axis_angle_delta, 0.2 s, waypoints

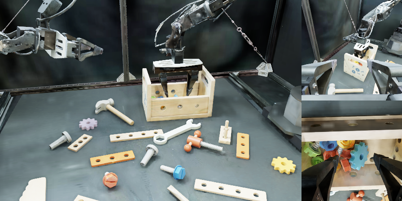R 203 -142 55, -1 -1 -100, -7 -100 1, 60. L 168 112 236, 41 -89 -22, -90 -43 8, 61. Camera -589 108 469, 87 -18 -47, -20 -98 0

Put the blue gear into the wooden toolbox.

right position: 0.0 0.0 2.0; rotation: -0.89 0.45 0.01 0.9; gripper: 6.1
left position: 0.0 0.1 0.0; rotation: 0.69 0.56 -0.45 0.1
